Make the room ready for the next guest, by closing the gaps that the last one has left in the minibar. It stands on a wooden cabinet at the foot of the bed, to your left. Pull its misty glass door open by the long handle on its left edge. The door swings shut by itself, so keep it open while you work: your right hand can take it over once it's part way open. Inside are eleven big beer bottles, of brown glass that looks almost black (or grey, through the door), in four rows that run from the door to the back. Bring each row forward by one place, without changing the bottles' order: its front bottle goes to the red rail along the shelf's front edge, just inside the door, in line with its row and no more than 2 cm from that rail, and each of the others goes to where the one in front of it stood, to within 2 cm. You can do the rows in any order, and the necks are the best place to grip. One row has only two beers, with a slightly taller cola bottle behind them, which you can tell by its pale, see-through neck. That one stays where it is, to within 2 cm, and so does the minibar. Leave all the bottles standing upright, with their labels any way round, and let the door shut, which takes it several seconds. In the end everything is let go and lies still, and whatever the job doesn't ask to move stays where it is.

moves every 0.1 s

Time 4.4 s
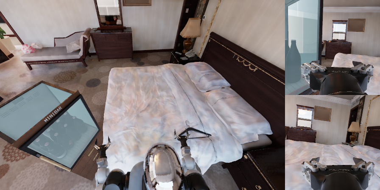C547 R595753380504506600599488497102e593752214 L410751358475501597597498525101e454739199

R492496498500497500464 L495501492499498500464
R484493496499493501464 L491502485499497500464
R474488493499489501473 L484503475498495499473e488472481
R469486491499487501491e523487496 L481504470498494499491e483464477
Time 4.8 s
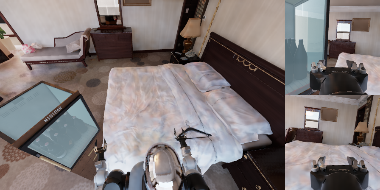C547 R587750379493507600599490508067e596750213 L405752352470503595595497530066e453733195

R471487491499488501500e522488498 L486505473497495500500
R472487491499488500500 L485505472497495499500
R470486491499487500500 L481503469498494499500e491465483
R468485491499487501500 L480504467497493499500e484460483
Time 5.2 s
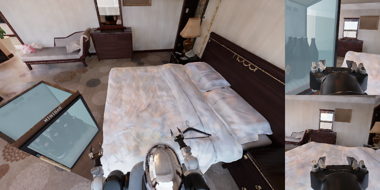C547 R575744376475508597596492525066e604746213 L397753340462506592592496538066e451721188

R468485491499487501500 L483507469496494499500
R468485491499487501500 L483505469497494499500
R469484492499487500500 L480504468497494500500e492465490
R468484492500486501500 L480504467497494500500e484460491
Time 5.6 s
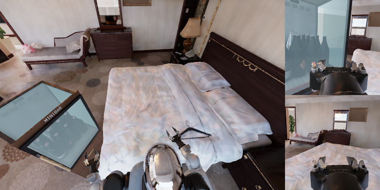C547 R561739372457509590590494543066e611744216 L389754328454509588588497547066e449709184

R467483491500486501500 L482508468496494499500
R469484492499487501500 L481508467497493499500
R467483491499487501500 L479505467497493499500e491468496
R467484491500486501500 L479505466497493499500e485464497
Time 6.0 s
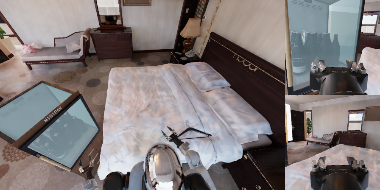C547 R548733369441510580580497559066e617744223 L381756315446513583583497555066e447697181

R467484491500486501500 L482507468496495499500
R469485492500487500500 L481508467497494499500
R468484492500487501500 L480505466497493500500
R468484491499487501500 L480505466497493499500e498478499
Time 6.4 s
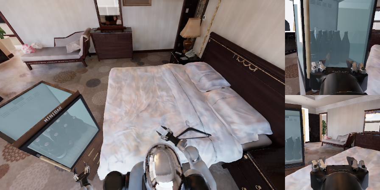C547 R535727366427509568568499573066e623746234 L373758303439517577578498562066e447689180

R474487493499489501500 L480504467497493499500e495477500
R480490496500491500500 L482505471496495499500
R485493497500493500500 L485504476497495500500
R489494497500495500500 L487503479498496500500
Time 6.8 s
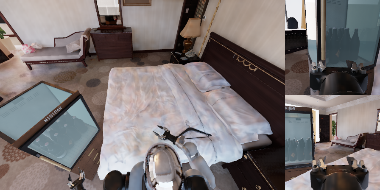C547 R527724364419509559559500581066e626747243 L367760293434520572573499568066e447682180

R493497498500497500500 L492502486
R497499500e508494506 L493501488499498500500
Re509492504 L493501489
L493501489499498500500
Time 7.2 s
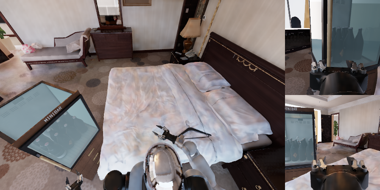C547 R526723364418509557557500582066e628746245 L364760289432521570572499570066e448681180

L494501490
L495501491499498500500
L495501492
L495501492499498500500
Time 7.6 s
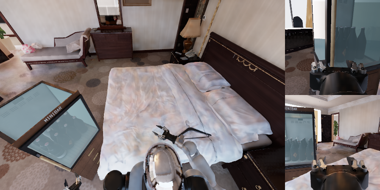C547 R526723364418509557557500582066e628745245 L363761286431522569570500571066e448680180

Re507494501 L495501492
Re507494501 L497500495
L498500497
L499500498
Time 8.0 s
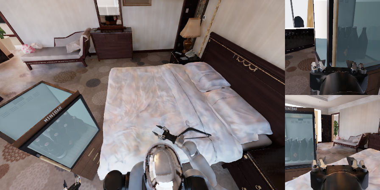C547 R526723364418509557557500582066e629744245 L362761285430522568570500572066e448680180

hold
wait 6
L494502505
L488504511
L480506520
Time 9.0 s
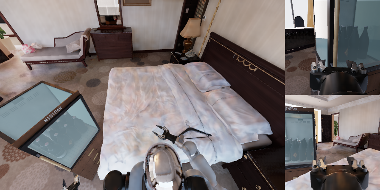C547 R526723364418509557557500582066e630744245 L358762287430522568569500572066e445682181

L475507524
L482504518
L482504518
L477508521
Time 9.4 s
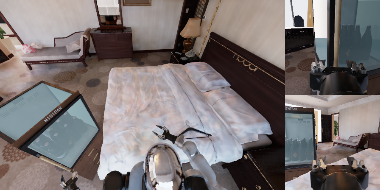C547 R526723364418509557557500582066e630744245 L352764293430523568569500572066e438688183

Re505495501 L483504518
Re505495501 L488503512e493515504
L489504510e494515504
L492502509500500500460
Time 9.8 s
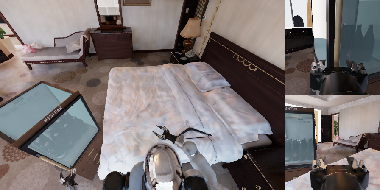C547 R526723364418509557557500582066e631743246 L345766299430522568570500572061e432694185

L496501505500500500460
R492499494500498500500 L499500502500500500460
R484498489500496500500 L500500502500500500464
R476495482500494500500 L500500502500500500475
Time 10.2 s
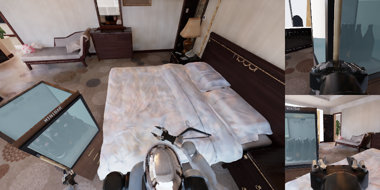C547 R522723361416510554554500584066e631743247 L345766301430522568570500571017e432695186

R471493479500493500500 L499500500500499500484
R471492480501494500500e503500515 L499500500500499500484
R471492480501494500500e504499517 L503500499500500500484
R470493477501492499500 L507500498500501500490
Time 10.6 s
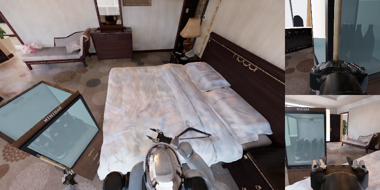C547 R510721353412510546547500589066e631744252 L345766300430522568570500572017e432695186

R469493476500492500500 L511500497500502500490
R481494486501495500500 L509500498
R480494486501495500500e501500516 L514500497500502500490
R475494482500494500500e500501522 L520500496500503500490
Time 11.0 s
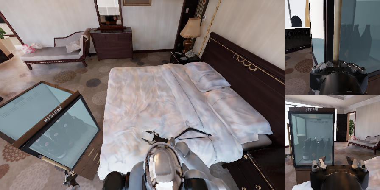C547 R501720347409511539539500592066e630746259 L350766299432522570571500570017e434693185

R470493476500492500500 L525500496500504500490
R481494485501495500500 L516500497500503500490
R480494486501495500500 L520500498500504500490
R474494482500494500500e495503527 L527500497500505500490
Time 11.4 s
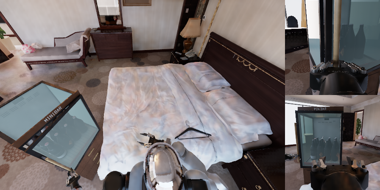C547 R493719341406512532533500595066e628748265 L355766298434522572574501567017e437691183

R469491477500493500500e493503533 L533501497500505499490
R481495484501495500500 L522501498500503499490
R481493484501495501500 L522501499500504500490
R475495482500494500500e489503529 L528501500500505500490
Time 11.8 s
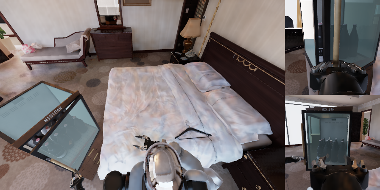C547 R483717334404512525525500597066e625750275 L364766296438521575577501564017e442688182

R469493478500492500500e486502537 L534501500500505499490
R481496486501495499500 L523501501500504499490
R481495486501495500500 L524501502500504499490
R475495482500494500500e485499531 L529501502499505499490
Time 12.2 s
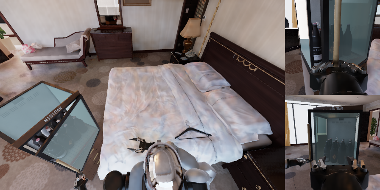C547 R472715327402512516516500599066e620751287 L374766296442521578580501559016e446685181

R469493478500493500500e481498539 L535501503500506499490
R481496486501495500500 L524500503500504499490
R481495485500495500500 L525501504500504499490
R475496483500494499500e481495531 L531500505500506500490
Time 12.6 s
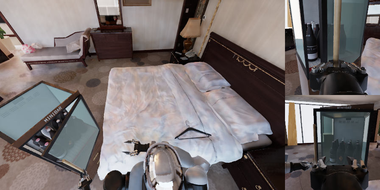C547 R462714320401513508509500600066e613751297 L383766296446522581583501556017e449682180

R469493478500492500500e476492539 L536500506500507499490
R481496487501495500500 L525501505500505499490
R481496486501496500500 L525500507500504499490
R476496482500494500500e478491529 L531500508500505500490e499493500
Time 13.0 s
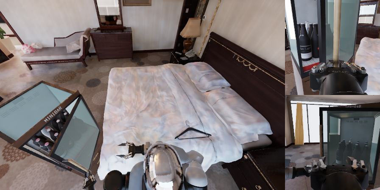C547 R453712314401513500500500600066e605749308 L392766296449521583586501552017e452681179

R470494478500492500500e473486536 L536500510500507499490e498492501
R481497489501496499500 L526500508500506499490
R480497487500496500500 L527500509500506499490
R474498483500495500500e475487526 L533500511500506499490
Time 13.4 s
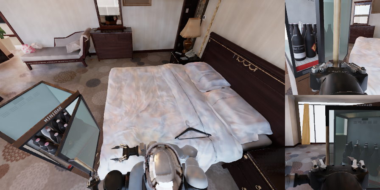C547 R443711308401513493493501600066e596746318 L401766298454522586588501547017e453679179

R470497481500494499500e471481532 L537500513500507499490e496496501
R469499485501495499500 L537500514500507499490e491496501
R466500488501497500500 L539500516500508499490
R465503491e467487519 L533499514501507499490
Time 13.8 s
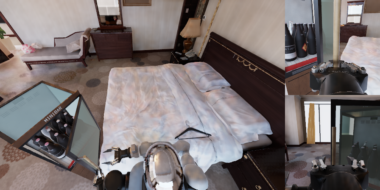C547 R432711302402514488487500599066e585743326 L412766301459522589591502542017e452678180

R467503492e471482520 L524499511501505499490e489499501
R479504496 L514499508500503499490e483497502
R483503497 L510499506500503499490
R482503498e486483514 L508499505
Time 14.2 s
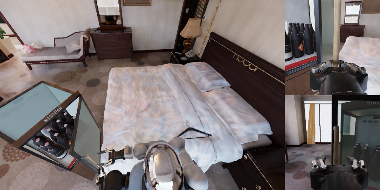C547 R421712300402514487487500599066e576738332 L416766302462522590592501539017e449678180

R482503498e487477518 L507499504
R486504499 L506499504e488498502
R491502499 L506499504e486498503
R493501499e495484510 L505499504
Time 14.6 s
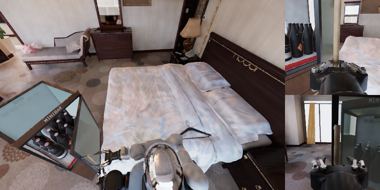C547 R416712299402514487487500599066e571732336 L417766302462522590592501538017e446677181

R493501500e495481512 L504499503
R493502500 L504499503
R493501500 L503499503
R493501499 L503499503e493499502
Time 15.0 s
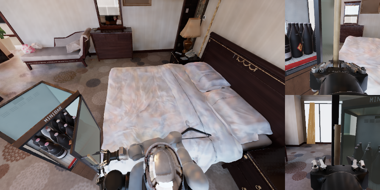C547 R413713299402514487487500599066e569728339 L417766303462522590592501538017e446677181

R494501500e495488507 L503499503e492499502
R496501500500500500460e498486508 L503499503
R498501501500500500460 L503499503
R500501501500500500460 L503499503
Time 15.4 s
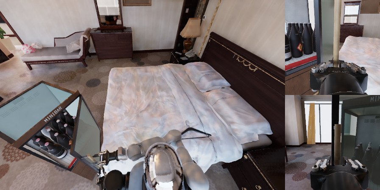C547 R412713299402514487487500599031e568725341 L417766303463522590592501538017e444677181

R500500501500500500464 L503499503
R500500501500500500475 L503499503
R501500500500500500485 L503499503
R501500500500500500485 L503499503
R500500500500500500485 L503499503
L503499503
L503499503
L503499503
L503499503
L503499503
L503499503
L503499503
L503499503
L503499503
L503499503
L503499503
L503499503500501500530
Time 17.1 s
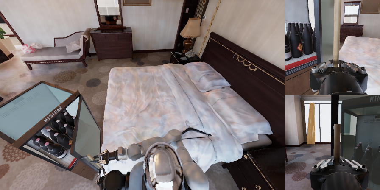C547 R412713299402514487487500599017e568724341 L417766303463522590592501538018e444677181

L503499503500501500530
L502498502501501500526
L500499500500500500509
hold
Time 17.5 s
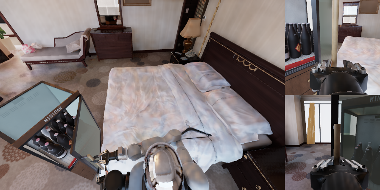C547 R412713299402514487487500599017e568724341 L418766304464522591593501537046e444677181

hold
hold
hold
L503498492
L506496485
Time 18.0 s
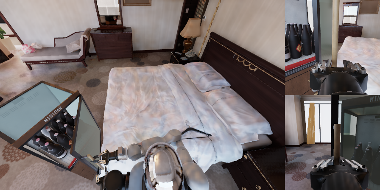C547 R412713299402514487487500599017e568724341 L418765303463521591593501537046e444676181

L510496478
L511497473
R506500502 L510498475
R512500505e513494504 L503497478
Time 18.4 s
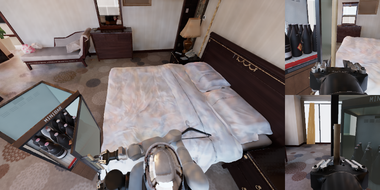C547 R413713300402514487487500599017e570724341 L423763293464522591593500537046e460669180

R521500509500501500490e524493503 L501498488
R527500513 L500500495
R531500516500502500490
R533500518
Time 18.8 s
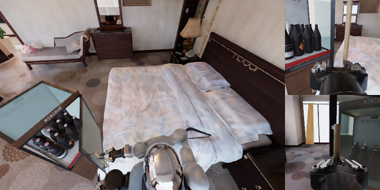C547 R423713304402514489489500599017e581722341 L423763291464523590593501537046e465667180

R525500514
R524500515500502499490
R528500519
R524499516
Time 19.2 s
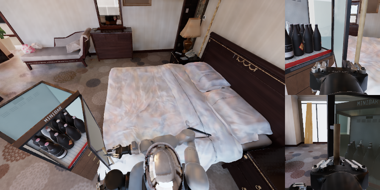C547 R432713310402514490490500600017e593720340 L423763291463523590593501537046e465667180

R524499518500502500490e530500490
R527499521e534501487
R522499518
R522499519500502501490 L495500506501499500510
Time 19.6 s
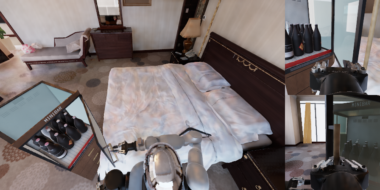C547 R442713317401514492492500600017e605719335 L423763291463523590593501537047e464668180

R525499523500503501490 L490499513501498500510
R521500521 L491498514501499500508e474508499
R518500519 L487497521502499500500e465510499
R519500521 L484499528501499499500
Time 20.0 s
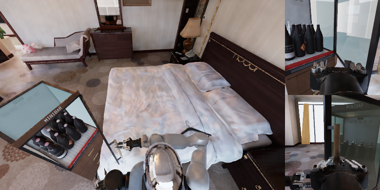C547 R450713323401513493493500600017e615717331 L417763297461523589592501540056e457672180

R521500524500502499490 L481497533501498500500
R520500525 L480495533501497501500
R519499525500502500490e519499486 L479495533502497500500e465526503
R519499525e518500486 L479495534502498500500e458525506
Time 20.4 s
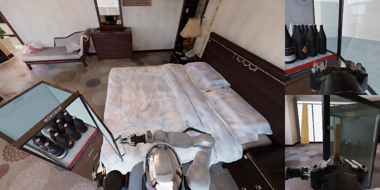C547 R458713331401514494494500600017e622714326 L409763309457523587590501544056e448682180

R513499519500503500490 L489497525
R513500519 L488496524501499500500
R515499522 L482498527501497500500
R518499527500502500490 L480495533502497501500e470531511
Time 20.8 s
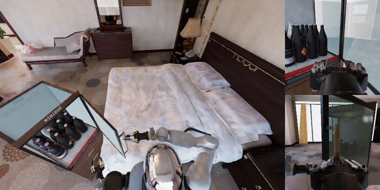C547 R463713338401514496496500600016e626713323 L402763319454522586588501547056e439691183

R513499520 L486496523e474519510
R512499520 L488497524501499500500
R514499524500502500490 L482499527
R517499529500503500490 L479496533501498500500
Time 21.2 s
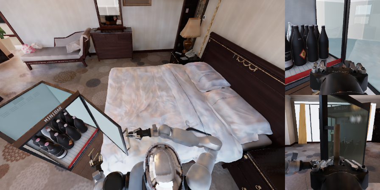C547 R468713344401514497497501600017e629711321 L396762329452522585587500549056e430700187

R513499522 L485497522
R512499522e505502494 L485497523501498501500
R513499525500502500490e504502494 L480500526500497500500
R515499530500503500490 L478496532501497500500
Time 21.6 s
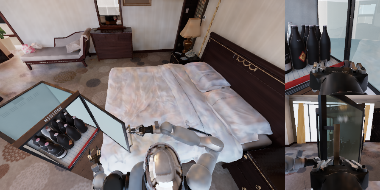C547 R472713351401514498498501600017e631711319 L389762339449522583585500553056e424710193

R511499523500503500490 L485496522e490524515
R510499521 L485496522501498501500e491524516
R510499521 L481498526500497500500
R511499525501503500490 L478496532501497500500
